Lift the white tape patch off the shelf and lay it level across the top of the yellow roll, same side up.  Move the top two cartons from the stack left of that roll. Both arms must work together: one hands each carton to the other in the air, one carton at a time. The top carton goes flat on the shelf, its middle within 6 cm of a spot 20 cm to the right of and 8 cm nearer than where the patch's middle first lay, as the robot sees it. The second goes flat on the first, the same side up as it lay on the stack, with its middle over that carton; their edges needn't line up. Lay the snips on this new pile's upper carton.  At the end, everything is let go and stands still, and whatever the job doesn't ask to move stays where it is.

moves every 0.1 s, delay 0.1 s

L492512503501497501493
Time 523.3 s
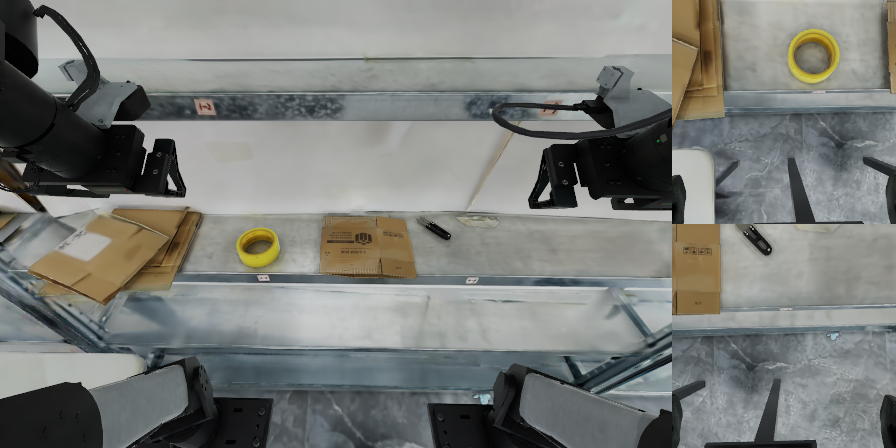C545 R574565320508588548599497490098 L438562327501588547600499499097

L483524506503494502493
L477534506503492503500
L484523501502495502500
L484522502502495503493
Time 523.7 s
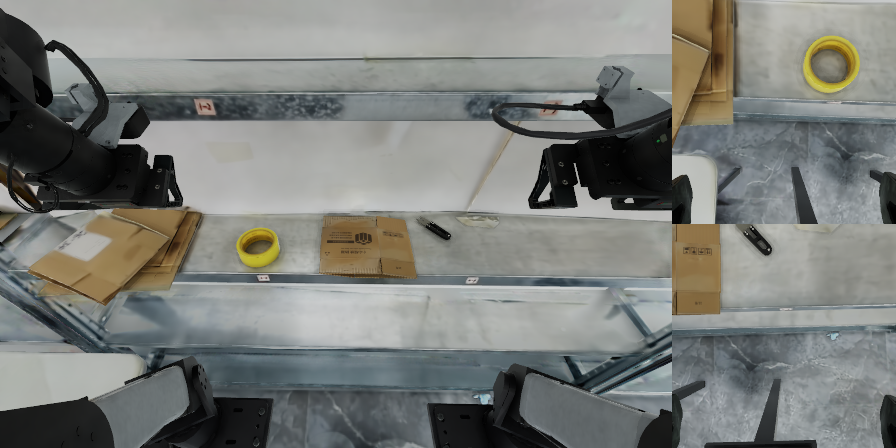C545 R574565320508588548599497490098 L432571329497587549600500506092

L480525506504494504493
L477533506503492504500
L483524501501494502500
L482522503501494503493
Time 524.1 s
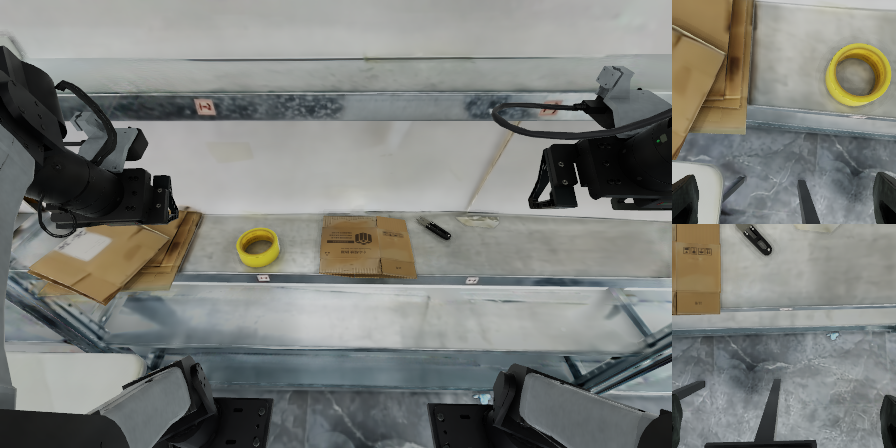C545 R574565320508588548599497490098 L427580332492585552599502512086

L478522509503493504493
L475530512503492504500
L482523505501493502500
L481522508500492501493
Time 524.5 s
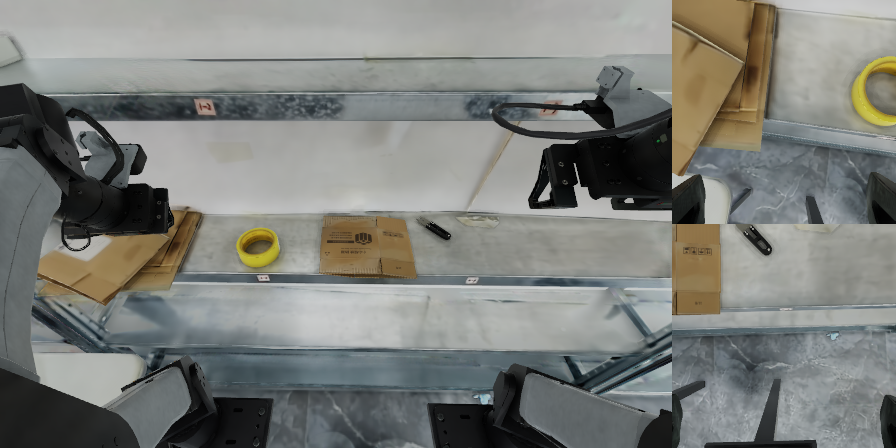C545 R574565320508588548599497490098 L421587337486582556598506517079

L476522515501491502493
L472528520501489502500
L480523510499491500500
L479521510500490500493
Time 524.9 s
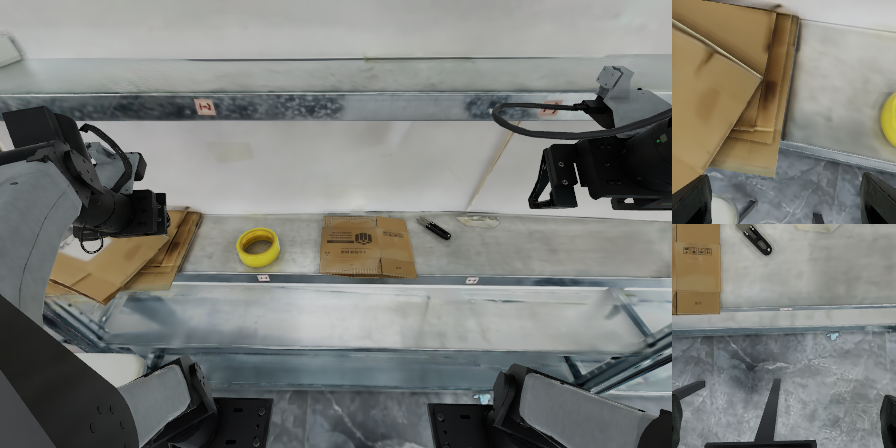C545 R574565320508588548599497490098 L415594344480580557597507523073

L475519516502490502493
L471525521502489501500
L480523511499491500500
L480521511500490500493
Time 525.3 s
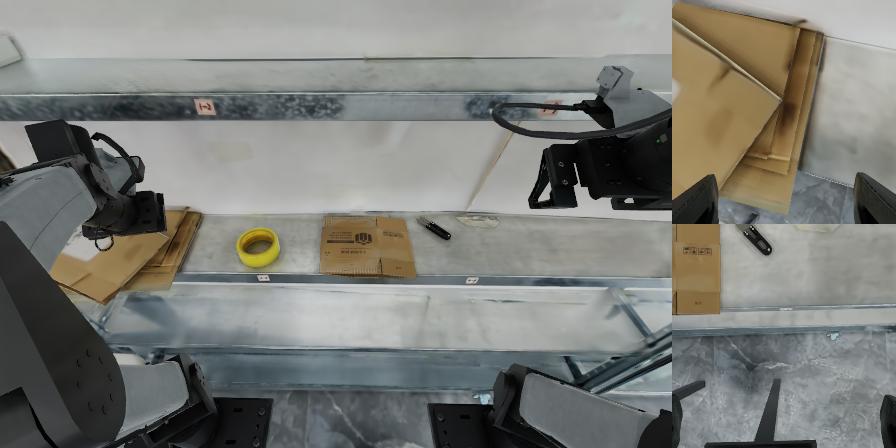C545 R574565320508588548599497490098 L408600351475577559595508530067

L476519516502489502493
L472524522502489502500
L481522512500491500500
L482521512500491500492
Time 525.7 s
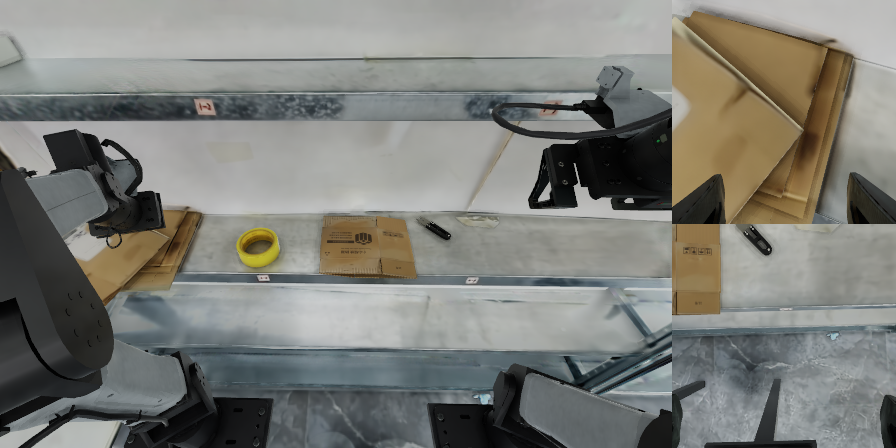C545 R574565320508588548599497490098 L400606359467574559592510538058

L479519518502490502492
L476522522502490502500
L481518515501491501500
L484510515502493502493
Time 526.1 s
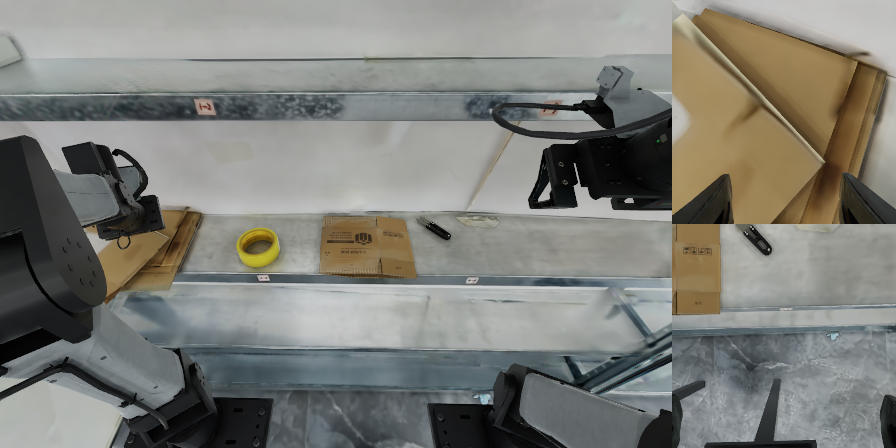C545 R574565320508588548599497490098 L394614365462572558588510546051

L484504517504493503493
L485504518503494503500
L487502516503495502500
L488498515503495502500
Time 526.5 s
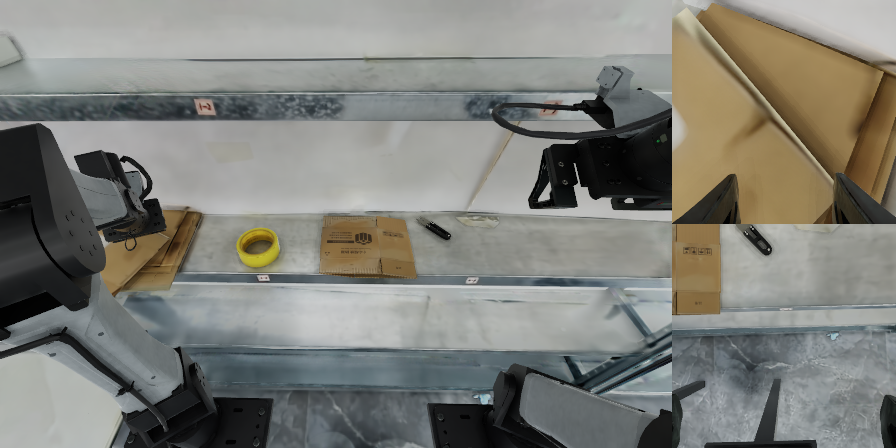C545 R574565320508588548599497490098 L391617368459571557586511549047

L490496514504496502500
L490496514504496503500
L491497513503497502500
L492497512502497502500
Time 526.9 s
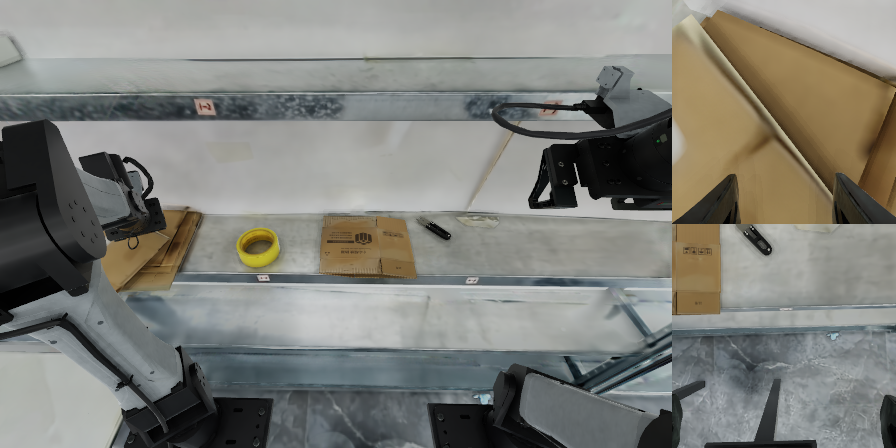C545 R574565320508588548599497490098 L389619371456570557585511552047

L492497513503497502500
L493495511503497502500
L495494509502498502500
L496493507502498502500
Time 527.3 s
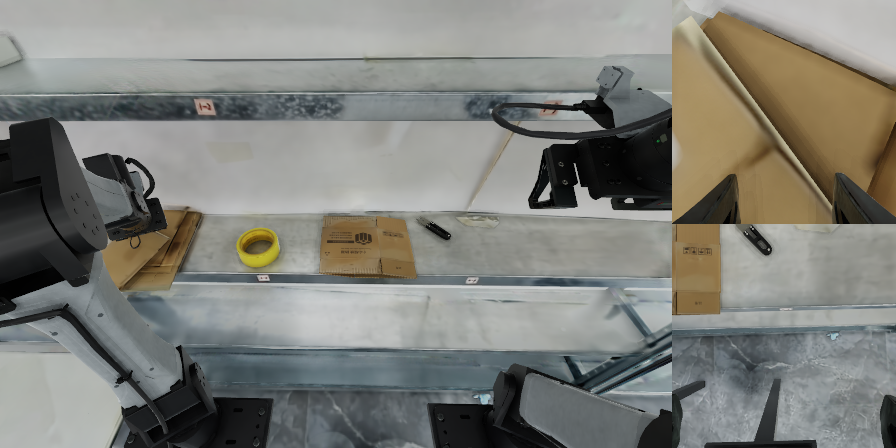C545 R574565320508588548599497490098 L388620372455569557584511553047

L496493508502498502500
L496493507502498502500
L496493507502499502500
L497494505
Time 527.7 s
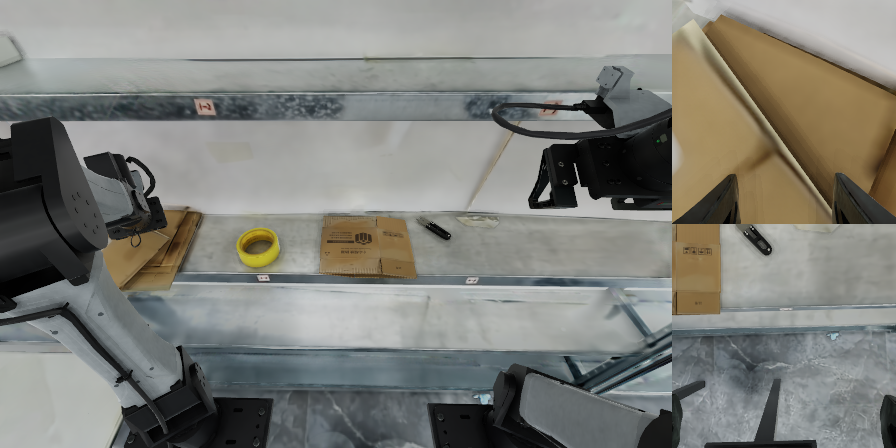C545 R574565320508588548599497490098 L388619373454568557583511554047

L498497503
L499499502
hold
hold
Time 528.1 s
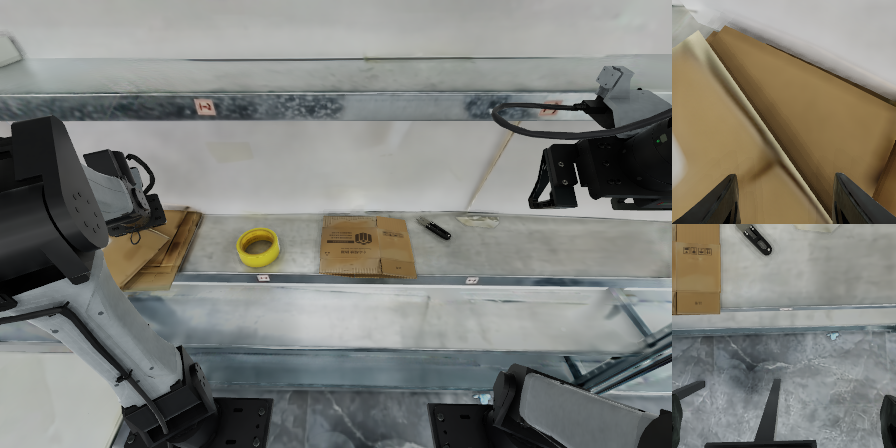C545 R574565320508588547599497490098 L387618374453567557583511554047

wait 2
L499502501
L497504501
L496507501500499499500
L495508501
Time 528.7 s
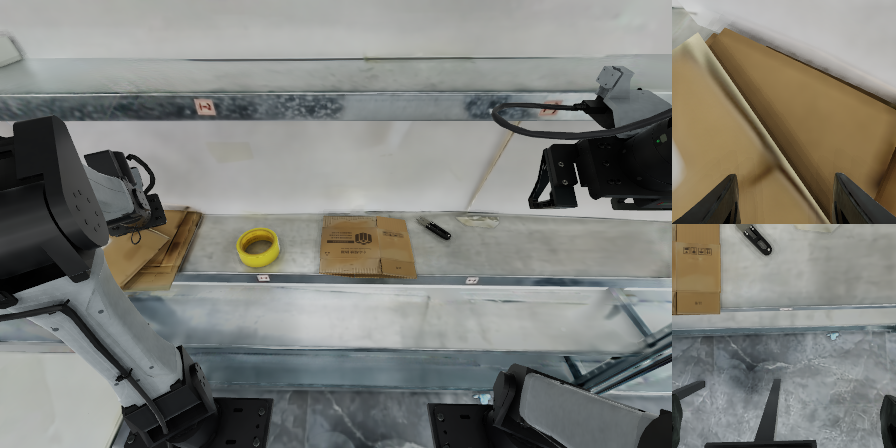C545 R574565320508588547599497490098 L387619374453567557583511555047

L494508501
L493508500
L494507500
L494507499500499500500
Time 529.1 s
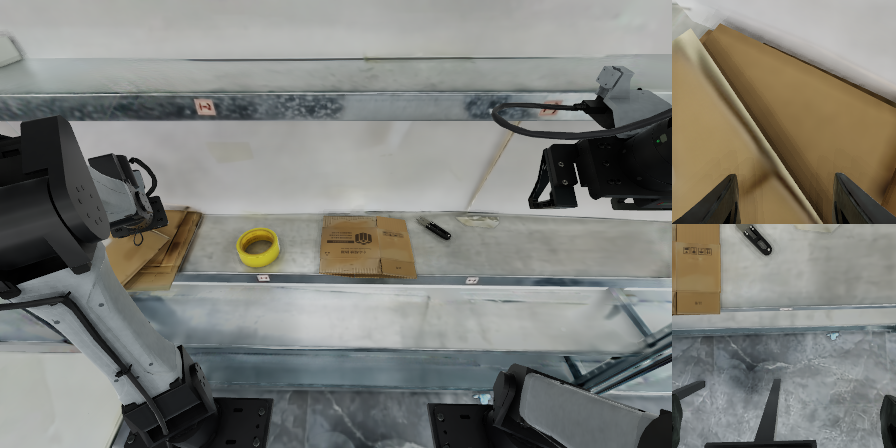C545 R574565320508588547599497490098 L386621376453567557583511555047

L494507499
L494509498
L494509496
L495510495
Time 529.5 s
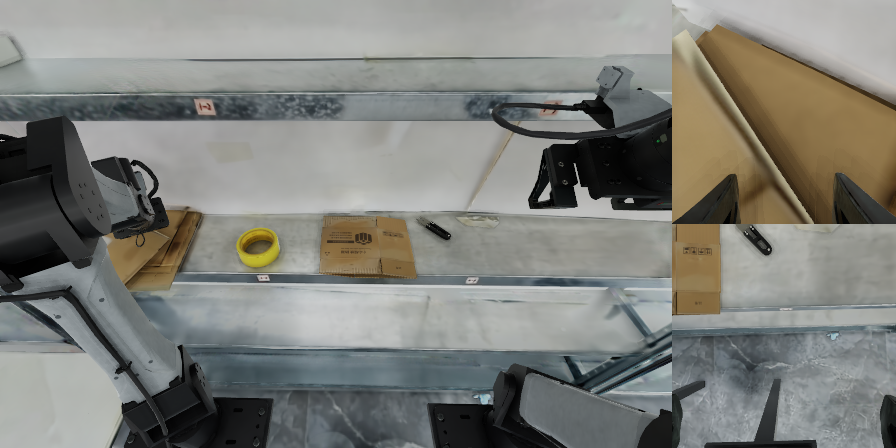C545 R574565320508588547599497490098 L385623377453566558583511555047

L495510495
L495510494
L496512492498498499500
L496513492
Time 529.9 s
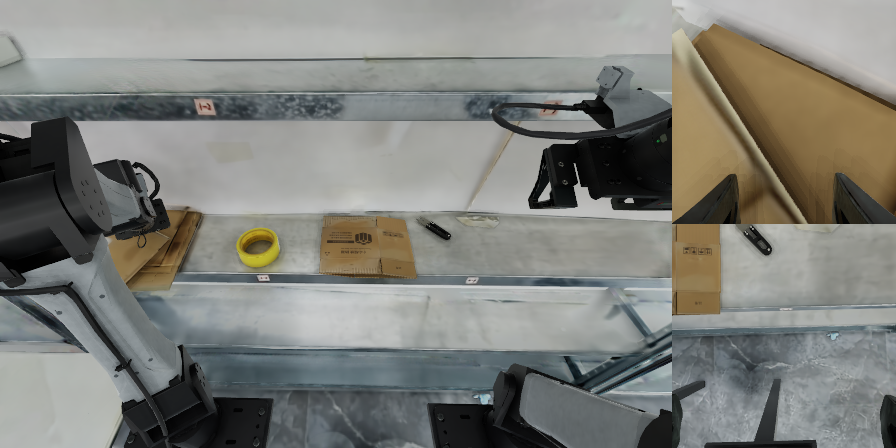C545 R574565320508588547599497490098 L385624378452566558583511555047

L497515491498498499500
L498517490497499498500
L498519489497499498500
L499520489497499498500
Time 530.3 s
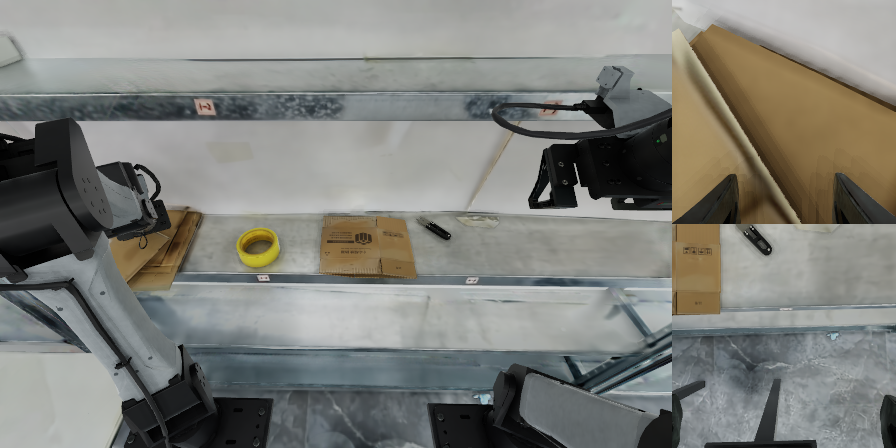C545 R574565320508588547599497490098 L384625379452565559583511555047

L499518488497499498500
L500520486496499498500
L500521486496499498500
L500523486496499498500
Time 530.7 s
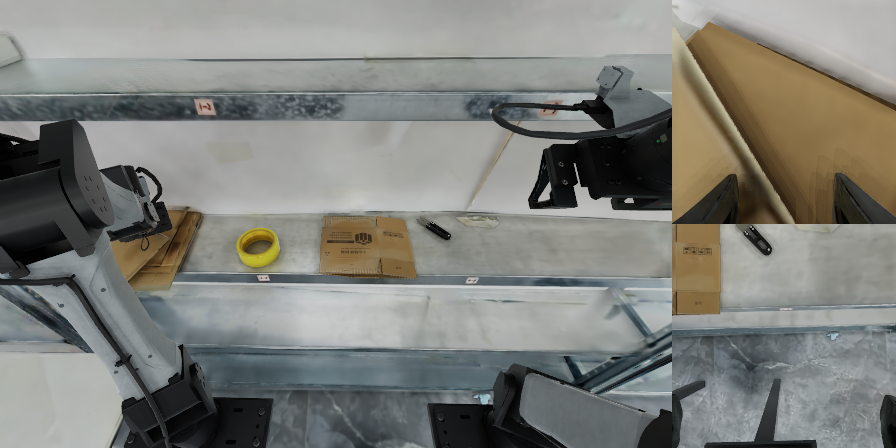C545 R574565320508588547599497490098 L384627379452564559583511555047

L500523486496499498500
L500523486496499498500
L501524485495499497500
L502524484495499497500
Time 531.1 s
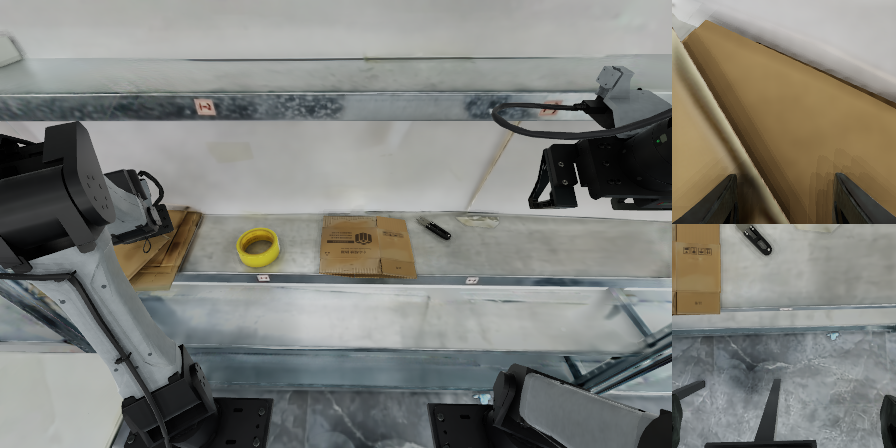C545 R574565320508588547599497490098 L383628380451563561582511556047

L502527483494499496500
L503530483494499496500
L500500500500500500500
L500500500
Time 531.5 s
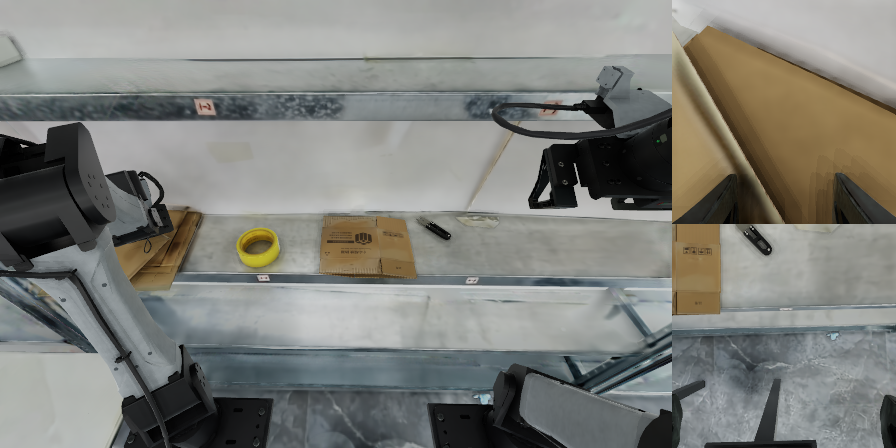C545 R574565320508588547599497490098 L383628380450561561582511556047

hold
L499502497
L499501496
L499500496
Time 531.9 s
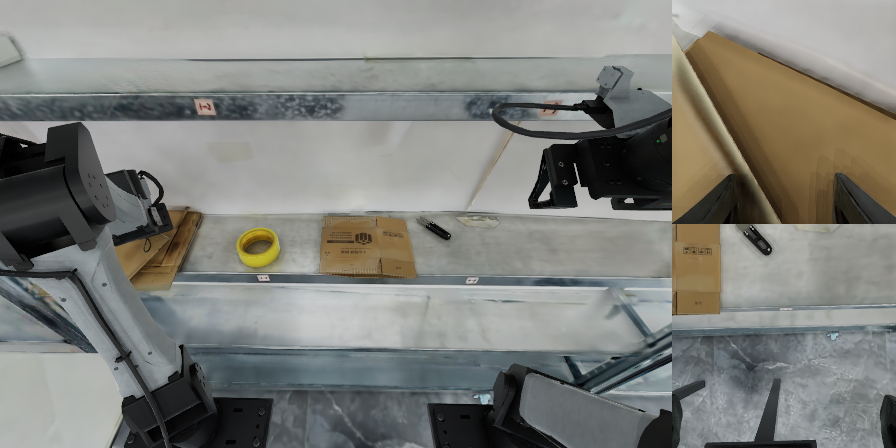C545 R574565320508588547599497490098 L383628381450562561582511556047

L499498497
L499498498
L500498498
L500498498
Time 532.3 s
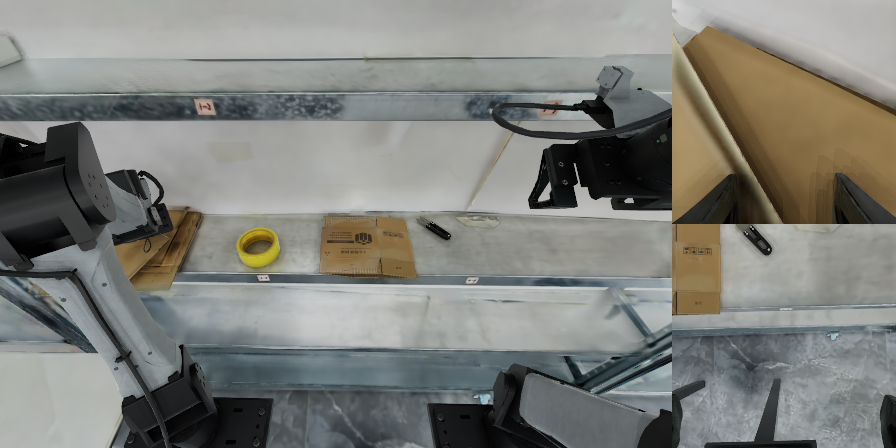C545 R574565320508588547599497490098 L383628381450562561582511556047

L499498497
L499498498
L500498498
L501498499
L501497499
L501498499
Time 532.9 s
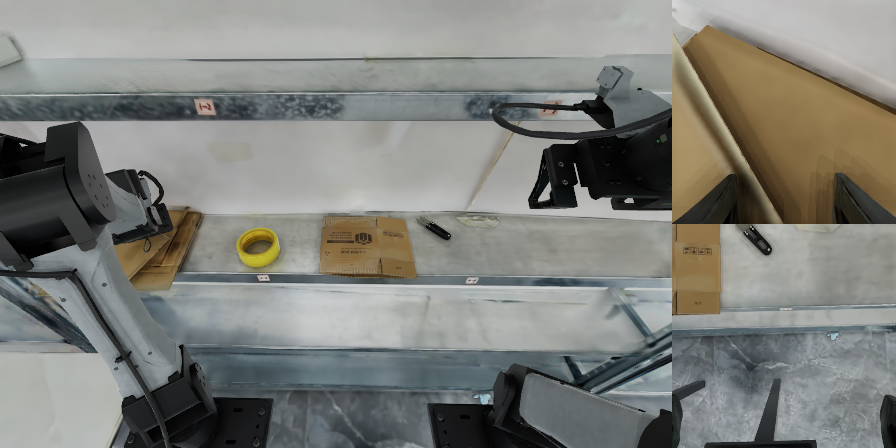C545 R574565320508588547599497490098 L383628380451562560582511556047

L500498499
L500498499
L500498500
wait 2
L490499493501497501500
